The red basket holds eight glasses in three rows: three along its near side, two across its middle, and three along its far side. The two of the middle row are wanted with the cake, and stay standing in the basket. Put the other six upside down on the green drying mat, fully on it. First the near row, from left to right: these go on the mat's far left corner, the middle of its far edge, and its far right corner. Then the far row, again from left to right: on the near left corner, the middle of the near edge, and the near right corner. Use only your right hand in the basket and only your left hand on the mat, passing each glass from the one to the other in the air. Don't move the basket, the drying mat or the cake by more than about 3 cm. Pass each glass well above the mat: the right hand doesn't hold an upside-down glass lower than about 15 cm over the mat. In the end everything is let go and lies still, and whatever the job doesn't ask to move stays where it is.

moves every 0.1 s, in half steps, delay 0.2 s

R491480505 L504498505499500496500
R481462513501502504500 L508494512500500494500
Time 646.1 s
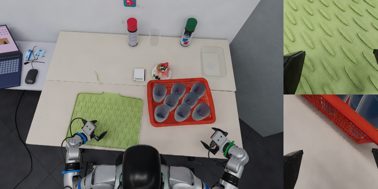C567 R582725291454565561569484570082e578699225 L448742308558555560572498431082e430712234

R462446526504504507500 L511492515499498490500
R450442534506506511500 L513492514497498491500
R446446533505506509500e511476509 L513494513497498491500
R443450536506506511500e511478515 L513494514496498489500
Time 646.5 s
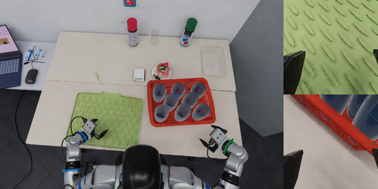C567 R578720294454564562571484569082e579697225 L449741310560553560572497431082e430712236

R439452538506508511500 L515490518498498488500
R438452540506508513500 L515490520497498486500
R436458541504510511500 L518490521497498486500
R436466541505512513500 L518490523497498484500
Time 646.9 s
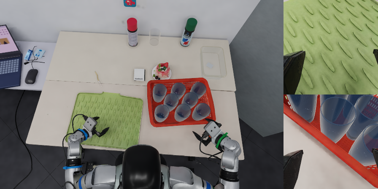C567 R568711301453559566574485566082e581694229 L452739313562550560573492432082e430713239

R444478534500510513500 L517490520495498487500
R448492533500512513500 L520488521495498485500
R449498536499514511500 L524486526494498483500
R448504534501516510500 L525482531495498480500
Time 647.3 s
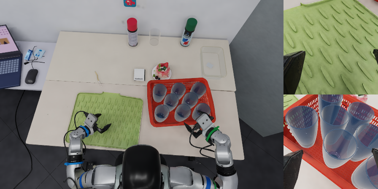C567 R558704309454552572579487560082e583694236 L454737317565546560572485433082e430714243

R451516531499516511500 L527484531495498479500
R455522530499516509500 L527484529495498479500
R457522529499516509500 L527482531495498480500
R458524527501518508500 L527480531494498481500
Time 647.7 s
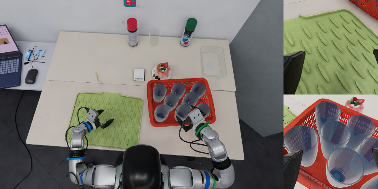C567 R550703316459547578585489552082e583696244 L458734323569540561572477434082e431715249

R458526525501518508500 L527480531494498481500
R457524527503520508500 L527480531494498481500
R456524526503522508500 L529480530495498480500
R452528521503524508500 L526482527496500482500
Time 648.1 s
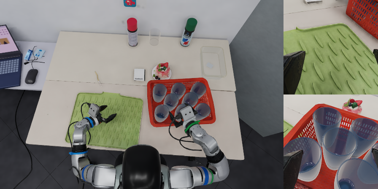C567 R543706321466544583591492541082e581700251 L463730328572534561570467436082e433716255

R453526516503526508500 L525482523497500484500
R454526496503526508500 L517488513497500491500
R463524483503524508500 L513494506498502494500
R472514480504518505500 L507494502
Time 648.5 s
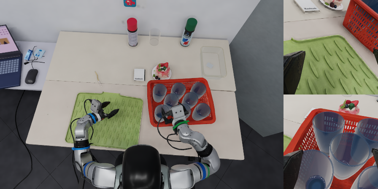C567 R536710325478540589596495526082e576707258 L466728333574528562567460438082e435717260

R483506480503514503500 L507494502
R491502480504510501500 L507492502
R490500478503506501500 L507492502
R492498482503504501500 L507494502
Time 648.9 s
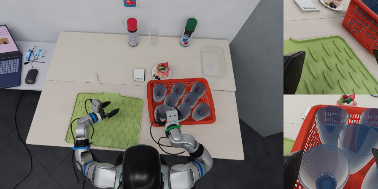C567 R532713322487539591599499515082e571712260 L466728333574528561567458439082e436717261

R490496484503504503500 L504496501
R490500482
R490500482501502504500
R491498486
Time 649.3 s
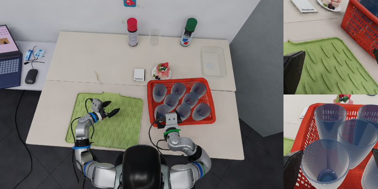C567 R531714319491539592599499511082e570714259 L467727333575527561566458438082e436717261

R491498492
R492498496
R491498499
R491498499
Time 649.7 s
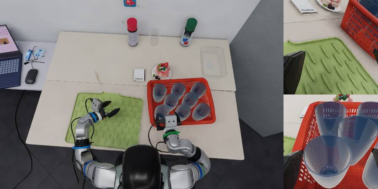C567 R531714317492538592600500509082e570715258 L467727333575527561566458438082e436717261

R491498499
R496496499
R498496501
hold
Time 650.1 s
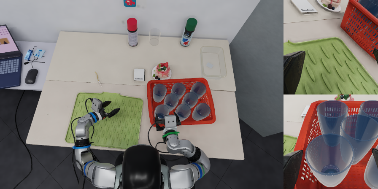C567 R530714317491539592600500510082e569715258 L467727333575527561566458438082e436717261

hold
hold
R490514508
R480530515
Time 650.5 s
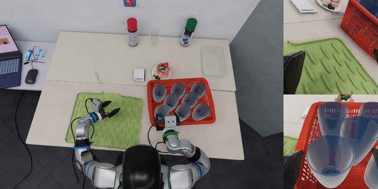C567 R530714317491538592600500510082e569716258 L467727333575527561566458438082e436717261

R486530513
R497524510
R501516510
R500518513
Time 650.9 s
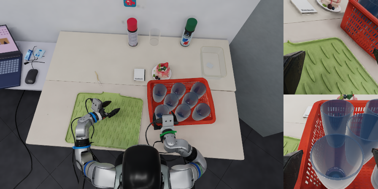C567 R528717319491537592600501510082e566718258 L467727333575527561566458438082e436717261

R500518513
R499520515
R499522517
R501520515
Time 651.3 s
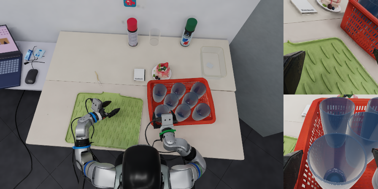C567 R527719321491537592600500510082e565719257 L467727333575527561566458438082e436717261

R500516513
R499514511
R499514511
R499512509
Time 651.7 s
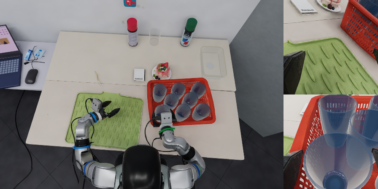C567 R527722323491538592600500510082e565720257 L467727333575527561566458438082e436717261

R499510509
R501508508
R500506506
hold
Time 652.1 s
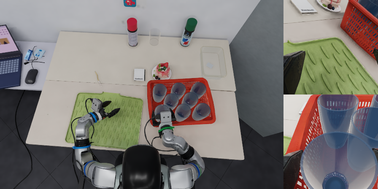C567 R527724325491538592600500509082e564720257 L467727333575527561566458438082e436717261

hold
hold
hold
R500500500500500500478
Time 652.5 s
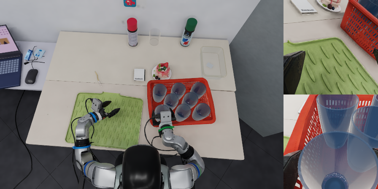C567 R527725325491538592600500509082e564720257 L467727333575527561566458438082e436717261

R500500500500502500478
R500500500500502500486
R500500500500500500485
R500500500500500500485
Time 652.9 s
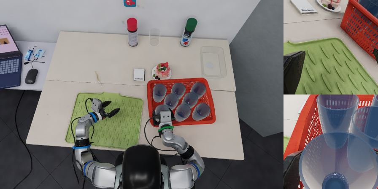C567 R527724326492538592600500509076e564720257 L467727333575527561566458438082e436717261

R501476497503498501490 L503490509497496491500
R503450497 L508482518494494483500
R505424490506490511490 L510476522492494477500
R509418484508482518490 L505478521490494478500
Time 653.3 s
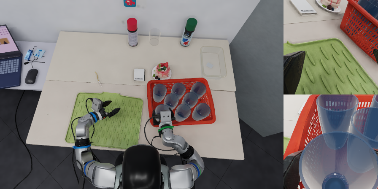C567 R527723326492538592600500509076e565719258 L468726334575526561565456438082e436717262

R513428481509482520490 L506482517492494482500
R510424486512480528490 L506480519491494480500
R511416490514478535490 L508476523490492476500
R513438494511486526490 L506482517492494482500
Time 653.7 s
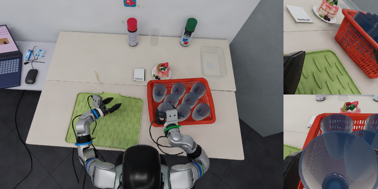C567 R529710324481532593598507518076e569715259 L470722338576519562561446442082e439717266

R512444504510488530490 L508482516489496480500
R514446516510488537490 L507478521490496478500
R522450535509494545490 L512470528488494472500
R519458544509496550490 L512470528487492473500
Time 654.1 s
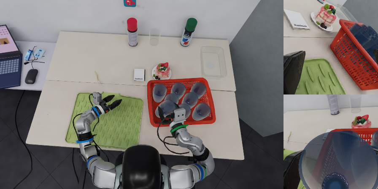C567 R531699323467521592593522528076e572713256 L472718341576514564556437447082e441717270

R512470555504500549490 L511468526487494473500
R513478563503504547490 L511468526486496471500
R502488563499504547490 L511470526488496470500
R496498563495504546490 L513470525486496471500
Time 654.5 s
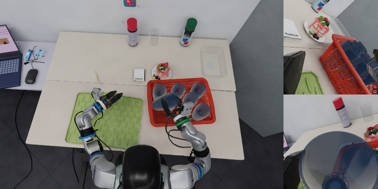C567 R532693331460507591582546532076e569715258 L474712346574506567548425454082e445715275

R486500560493504547490 L513468525487496473500
R480502560493504547490 L513466525487496473500
R473502556490502546490 L515468525487496473500
R470502555490500544490 L515468525487496473500
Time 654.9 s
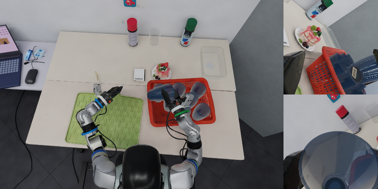C567 R531692341462499592567569529076e561718265 L475706351572499569536415461082e449713280

R465504552490498546490 L518470523487498473500
R462504551490498546490 L522472522487498473500
R462504551490500546490 L525476523487498473500
R464500548493500542490 L524476521487498475500
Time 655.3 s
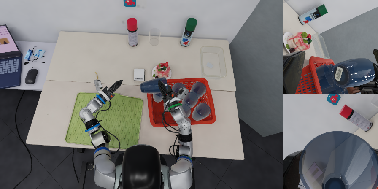C567 R525693351464495593545586522076e552720271 L477701356569493572523408470082e453711284

R471500533495500529490 L520484514490500484500
R477496527498500524490 L519486513492500488500
R476492523499500522490 L523488511492502488500
R472490522500498523490 L527486510494502487500
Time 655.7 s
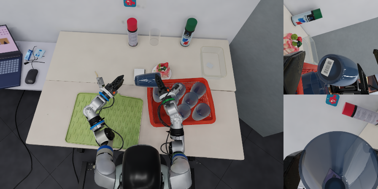C567 R520695359467493594524596516076e544719275 L480698360566490574511403477082e458709286

R477490518499498522490 L522488509494502489500
R482488510502498512490 L516490505498502494500e503498501
R484486508504498511490 L518490504498504494500
R479482507504498511490 L522494503499504496500
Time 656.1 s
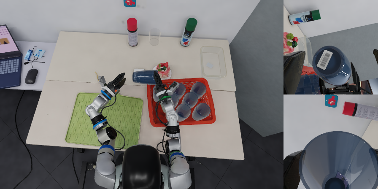C567 R518697363469492595513598513076e540718277 L482697361564489576504402482082e460709287

R478482510503496514490 L523496505496504495500
R478482510503498514490 L525492504496504495500
R478484510503498514490 L525490504496504495500
R479482505504496511490 L520490502
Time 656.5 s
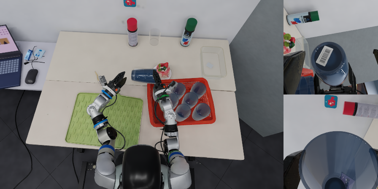C567 R517697365470491595507599511076e537717278 L483697362563488576501401484082e461709287

R485480501504496505490 L515492499
R487480498505496502490 L515492499
R486478496505494502490 L515492499
R486478496507494502490 L514492497
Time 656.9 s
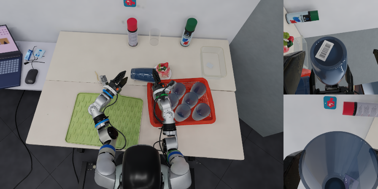C567 R516698366471491595503599510076e536716278 L484697363563488577499401486082e462709288

R484478497507494502490 L516492497
R488482496504496501490 L512492498
R490488497 L508494499
R495494498 L504496499
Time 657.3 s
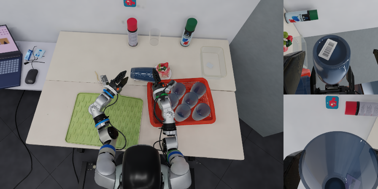C567 R515696366471490595501599511076e536716279 L485696363564488576498401486082e462708288

R496498499
hold
hold
hold
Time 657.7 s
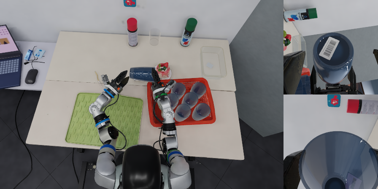C567 R514695366470489595501599512076e536716279 L486695363564488575499401485082e463708288

hold
L527506512
L556510521
L554514522
L542508519
L537504517
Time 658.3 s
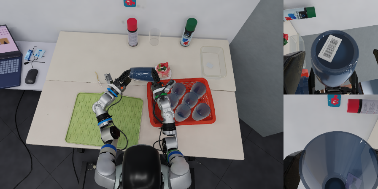C567 R514695366470489595501599512076e536716279 L491696365565487575497401485082e465708288

L532504512
L519506506
L506504504
L505502502
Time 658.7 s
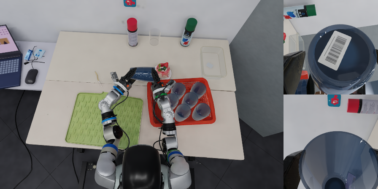C567 R514695366470489595501599512076e536716279 L497696367564487575498401485082e467706289

L503502501500500500467
L501502502501498502467
L501502502501500502479
L501504502499500503485
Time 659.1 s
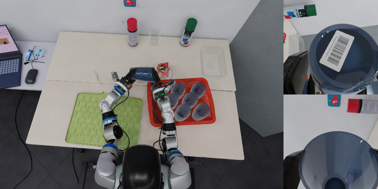C567 R514695366470489595501599512076e536716279 L497696367564487575498401485067e467706289

L502504499499500503485
L500504500498500501485
R500500500500500500514 L500504500
R500500500500500500507 L500504500
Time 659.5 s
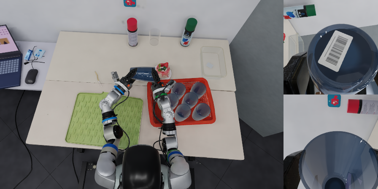C567 R514695366470489595501599512076e536716279 L498696367564487575498401485064e467706290

R500500500500500500505
hold
hold
hold
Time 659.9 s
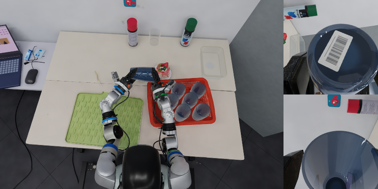C567 R514695366470489595501599512081e536716279 L498696368564488576498401486064e467706289

R523500492502500493500 L476506498503498508490
R545502485502500489500 L454512496503498516490
R559504467502500474500 L434524493504500530490
R564506457503500465500 L423530492505498540490
R550514447500496458500 L437530483506504542490
R547514446500496456500 L439530483508504542490
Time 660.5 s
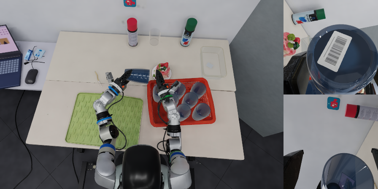C567 R521695362469491595512598514081e542718277 L488700367564496577512402485064e461705289

R547516446500498456500e543514464 L433526485508502542490
R548514448502500457500e541510465 L433528485508502544490
R550520449502502455500 L433526485507502544490
R557522449501502453500 L432526485507500544490
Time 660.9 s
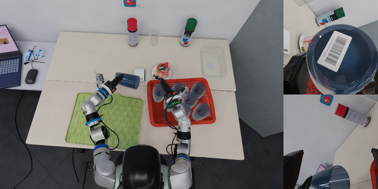C567 R529698353464499593538591516081e551720271 L476706364564512576538409482064e452704288

R552522448499502454500 L431522483508500544490
R552524447499502454500 L432522481508502542490
R552522447500502456500 L427514483508500544490
R553522446500502456500 L425512483508500544490
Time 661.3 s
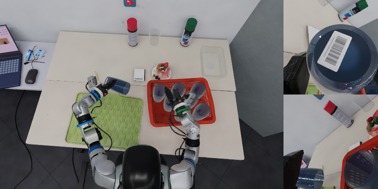C567 R536701344464508593563576517081e560720263 L463713361559528576561423481064e444701285

R552520447500502458500 L427514483508502544490
R556520447502504455500 L423512484509500545490
R558518447501506453500 L422512482507500546490
R560516446501506453500 L422512482507500544490
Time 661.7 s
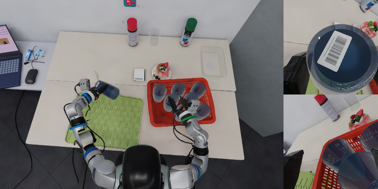C567 R543705334466518592580557519081e568718254 L450718357550542576579443480064e438699281

R558516447499506454500 L420508483507502544490
R555518450499506454500 L425508483508502544490
R543510466500506468500 L446502491508502531490
R537512473499506473500 L454500490506502525490
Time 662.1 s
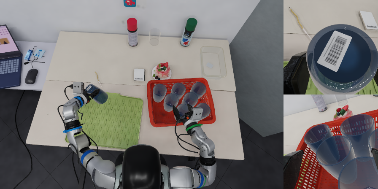C567 R550709324471527592592533520081e573715244 L436722354537553576592466479064e433698278

R534516476497508473500 L457494491506500523490
R533522474497508472500 L448496490506498523490
R531518479498506475500 L459496493505500521490
R530516483497506480500 L465492495506500517490
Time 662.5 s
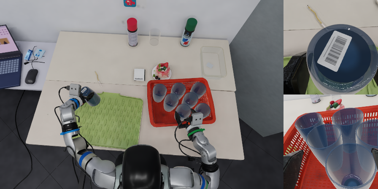C567 R553712319475532592596518520081e574712238 L429724351529558576596481477064e431697275

R528514488499508484500 L468496494505498513490
R524514490497508486500 L473494494504500511490
R522514490498508488500 L473492496506500511490
R520516489496506489500 L473490496506500511490
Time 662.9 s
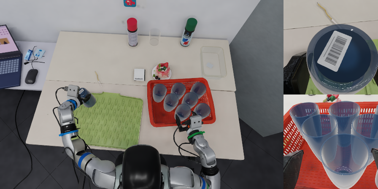C567 R554715317478535591598508520081e575712235 L424725350525560576597490476064e430697273

R522516490496506489500 L471492495506498511490
R522514490496506489500 L473492496503498509490
R521510495497508492500 L480490498504498505490
R520506495498508494500 L487488498
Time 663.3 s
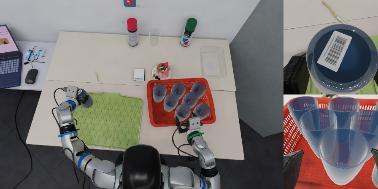C567 R554717315480537591598503521081e574711233 L422726349522561576597496475064e429697273

R520506497499508496500 L489486499
R522504497499508496500 L489486499
R522504497499508496500 L490484501
R522504497499508498500 L492488501
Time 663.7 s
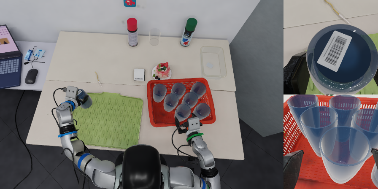C567 R554717315480537591598502521081e574711233 L421726349521562576597498475064e429697272

R519502500499506498500 L494494500
R513500502 L496496501
R508502499
hold
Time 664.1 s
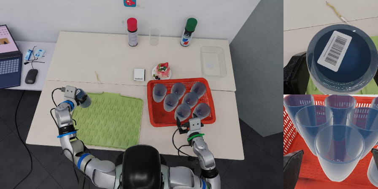C567 R556717315482538591598501519081e574711232 L420724349520560577597498476064e429697272

hold
hold
hold
hold
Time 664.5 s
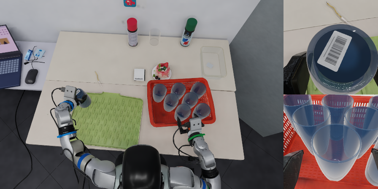C567 R557718314483538591598501518081e574711232 L420724349520560578597498476064e429697272

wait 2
R499506504 L501514497
R499510509 L501526497
R495522523 L504532499
R493528530 L505526502
